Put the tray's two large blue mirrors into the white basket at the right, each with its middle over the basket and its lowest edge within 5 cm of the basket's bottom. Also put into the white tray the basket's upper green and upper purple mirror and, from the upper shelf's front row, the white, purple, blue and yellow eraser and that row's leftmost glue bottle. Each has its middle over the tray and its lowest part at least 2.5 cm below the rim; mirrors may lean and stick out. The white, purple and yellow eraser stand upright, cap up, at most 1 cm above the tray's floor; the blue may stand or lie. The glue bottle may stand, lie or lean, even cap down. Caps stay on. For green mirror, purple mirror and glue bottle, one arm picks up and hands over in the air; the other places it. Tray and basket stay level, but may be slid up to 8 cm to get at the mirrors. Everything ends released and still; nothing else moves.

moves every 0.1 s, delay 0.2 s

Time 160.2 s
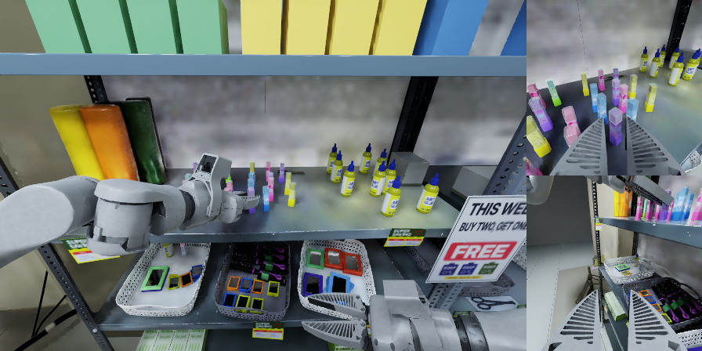C527 R525621320413535534537501593050e599596205 L491583374542543580588501453031e382554269 E500527

L500501500500500500492
L500501500500500500495
L500500500500500500495
L500500500500500500506
hold
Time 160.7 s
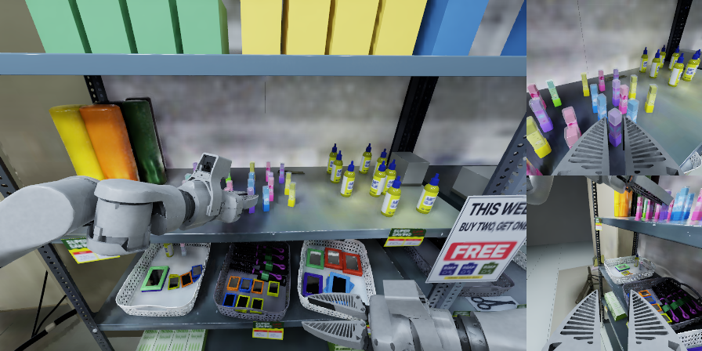C527 R525621320413535534537501593050e599596205 L491582374542543580588501453024e382554269 E500527

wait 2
L500477500
L500454500
L496456499506504498500
L494471495510508495500e487490453
L493503485505509496500
L494512482503509496500
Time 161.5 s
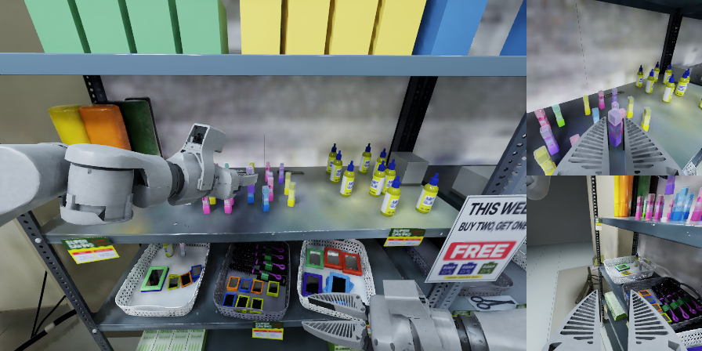C527 R525621320413535534537501593050e599596205 L490565374547535581586502449024e381551266 E500527

L495513482503509495500e505552460
L494507485503509494500e509552463
L497506490501505495500
L498506497
L500502499
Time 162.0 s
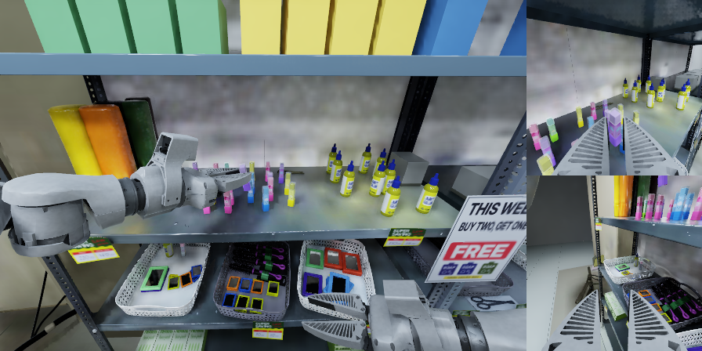C527 R525621320413535534537501593050e599596205 L487562368561522576577502437024e380565245 E500527

hold
hold
L501500500500501499500e500499500
L504501499499502497500e500499498
L507503500498502494500e500500497
L511505499498504492500e500500495
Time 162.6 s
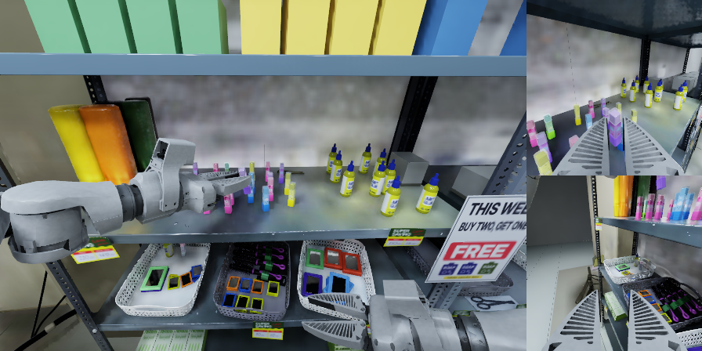C527 R525621320413535534537501593050e599596205 L488563367563521575576500436024e381568243 E500527

L512507497498505489500e500500492
L511509496498505487500e500500490
L510512494498506487500e500500489
L508514491498506487500e500499489
L505516487499506487500e500499487
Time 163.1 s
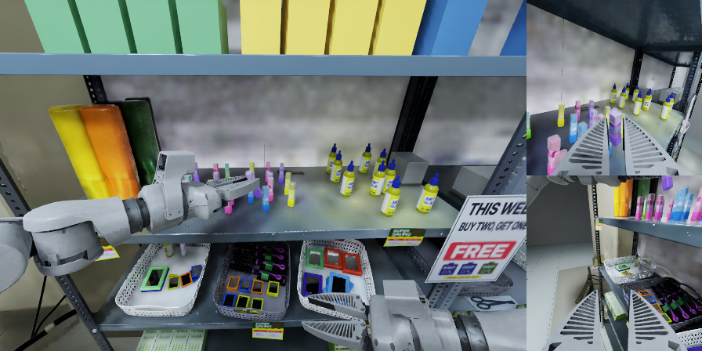C527 R525621320413535534537501593050e599596205 L494566365572511569570485430024e381568239 E500527

L503519481501506488500e500498486
L501521474502506489500e500498485
L500523467503507490500e500498485
L499525461503507492500e500497485
L499524455504507493500e500496485
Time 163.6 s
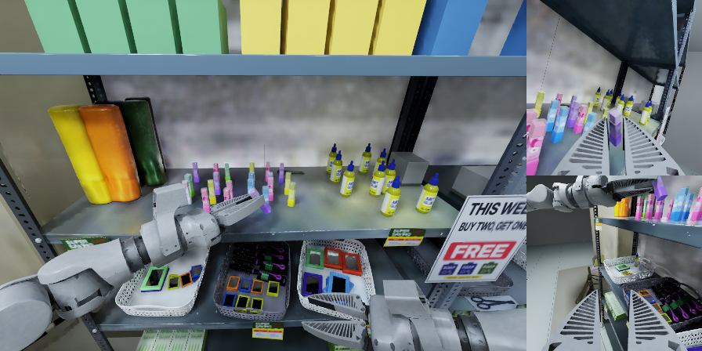C527 R525621320413535534537501593050e599596205 L497574356580493559556473421024e381567233 E500527

L500524449504507494500e500496486
L500522448504507496500e500496487
L501520447504507497500e500496488
L501517450504507498500e500496490
L500513457503506498500e500496492
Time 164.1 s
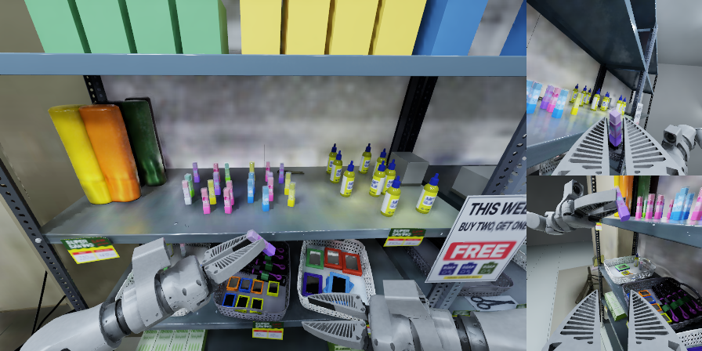C527 R525621320413535534537501593050e599596205 L498584331586480547542475413024e382566227 E500527

L500509467502504499500e500497494
L501506480e500497496
L501503491e500499499
L500502496
L500501498
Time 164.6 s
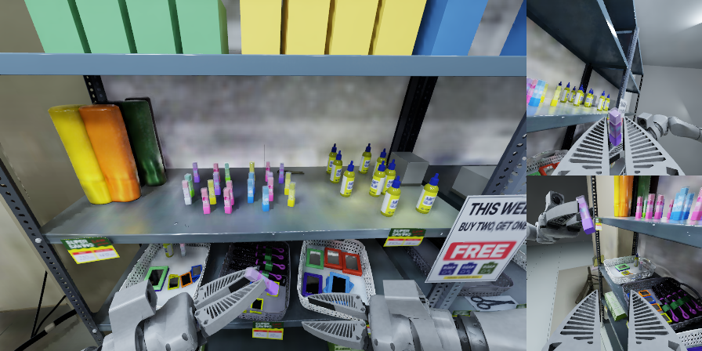C527 R525621320413535534537501593050e599596205 L498589315588476540535478409024e382565223 E500527

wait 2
L498505503501500501500e500502502
L491518516501498505500e502507502
L480533536502493509500e505513501
L468548555502488513500e508521501
L454558573502484516500e511527504
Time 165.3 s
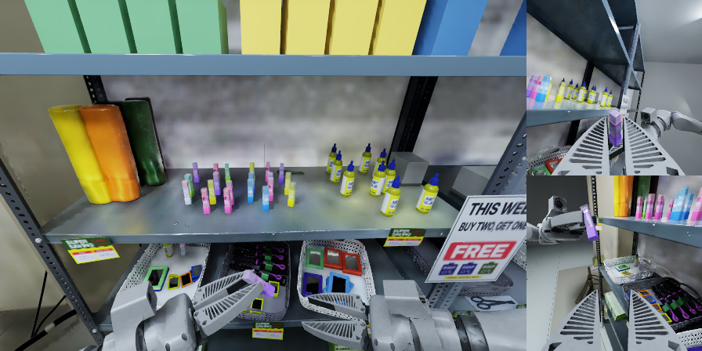C527 R525621320413535534537501593050e599596205 L496594319589480542538480410024e383567224 E500527

L441564587501481517500e514533510
L429566596499479516500e517537516
L421566600497477515500e520539523
L418564599496475513500e523538531
L421562594494476511500e525536538
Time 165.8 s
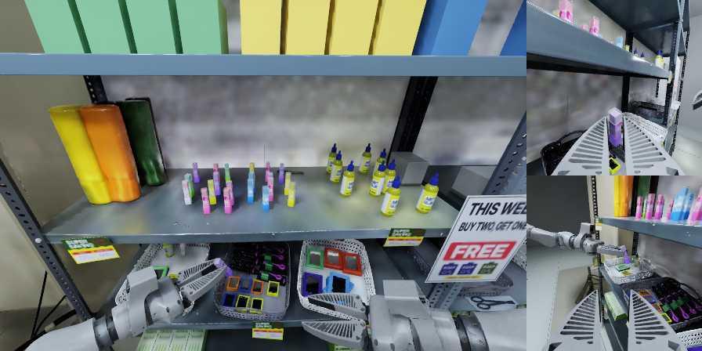C527 R525621320413535534537501593050e599596205 L467628358574505567567496426024e389581229 E500527

L430559586492477508500e527532545
L443554577491479506500e528526549
L459549567490483504500e528520551
L474542557490486502500e527513550
L488535547491489501500e524508546
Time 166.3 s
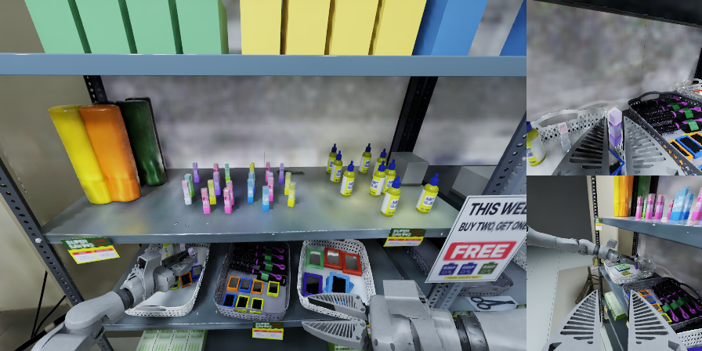C527 R525621320413535534537501593050e599596205 L431662398540529587590503457024e401597247 E500527

L496526536493492501500e520503539
L501517526495495501500e515500529
L503509516497497501500e510500518
L502502508e505500508
L501500503
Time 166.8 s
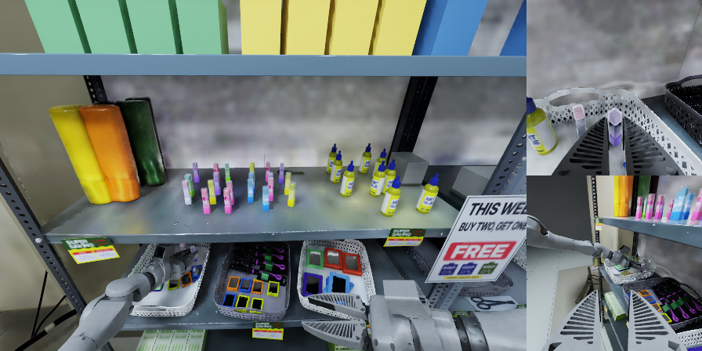C527 R525621320413535534537501593050e599596205 L425678416526542587596501471024e411600266 E500527

hold
hold
hold
L500500501499500500522
L500500500499500500522
L500499501500500500513
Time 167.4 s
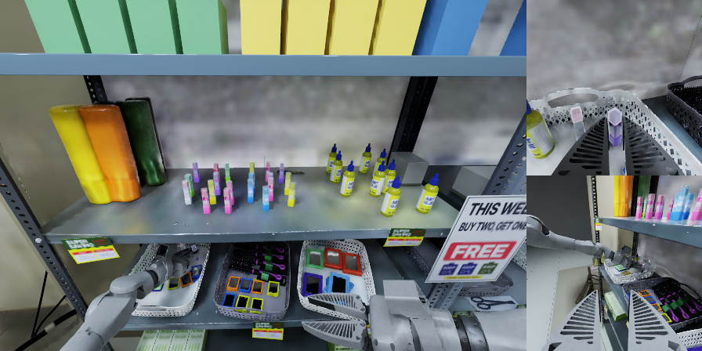C527 R525621320413535534537501593050e599596205 L426679417525543587596501472028e412600267 E500527

hold
hold
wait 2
L496488485
L492476471
L502475461502499499500
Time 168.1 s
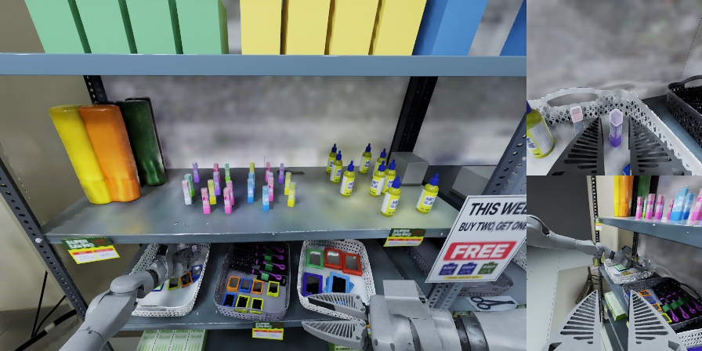C527 R525621320413535534537501593050e599596205 L425677417525543587596501472044e411600265 E500527

L516476460505499498500
L523476459506499497500
L523474460506499497500
L523473461506499498500
L522472462506498498500
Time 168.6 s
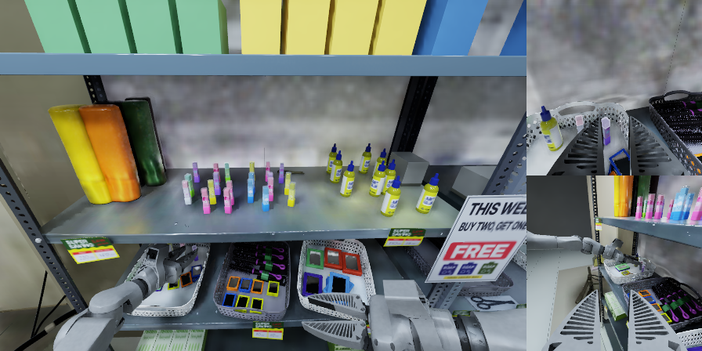C527 R525621320413535534537501593050e599596205 L429661401524534591597502474044e409603242 E500527

L522471462507498497500
L521471462507498497500
L520472462507498498500
L520471463507498498500
L512484477503499498500
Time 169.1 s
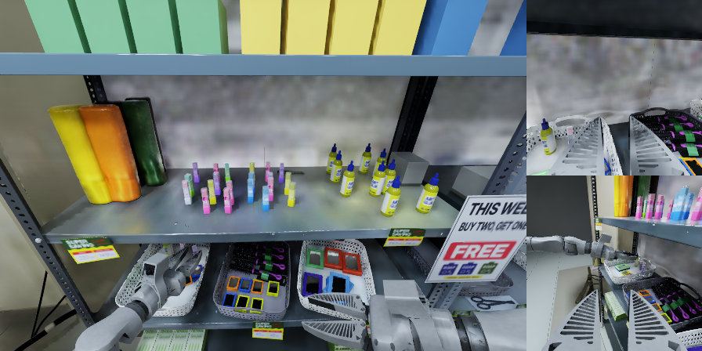C527 R525621320413535534537501593050e599596205 L440644384522521595597502477044e412603220 E500527

L504498490
L500501498
hold
hold
hold
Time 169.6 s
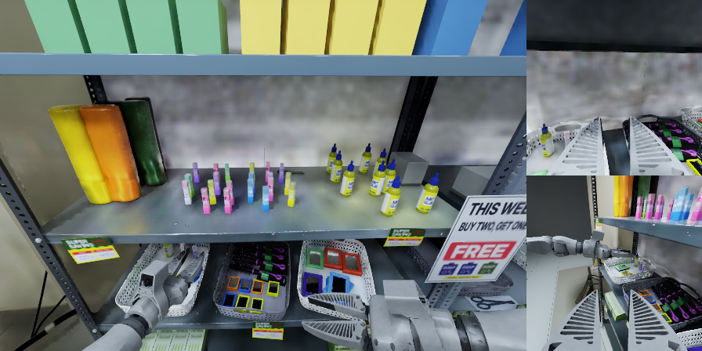C527 R525621320413535534537501593050e599596205 L444638376521516596598501479044e414601211 E500527

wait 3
L502499499500501499500e498499500
L508494498498506498500e492496501
L519486495495513496500e484491503
L532477488494519494500e477487505
L547467477493524492500e473483506
L560458462492529491500e471480508
L569452444492533492500e471477509
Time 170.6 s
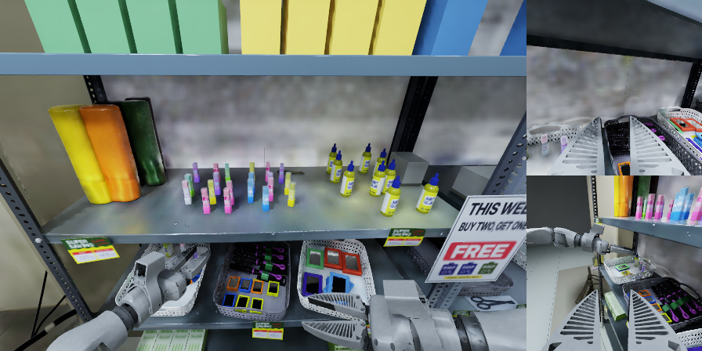C527 R525621320413535534537501593050e599596205 L453631372541520589591490460044e408597212 E500527

L571449429491535493500e472476509
L565451419491534493500e476477509
L553458419492530495500e480480508
L537469431493523497500e486484506
L521482455495515499500e491490504
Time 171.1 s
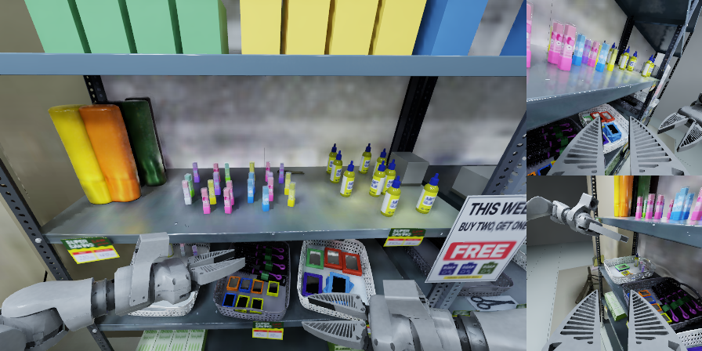C527 R525621320413535534537501593050e599596205 L486606340585521548552469421044e395586216 E500527

L508494481498506500500e496495502
L502499495
hold
hold
hold
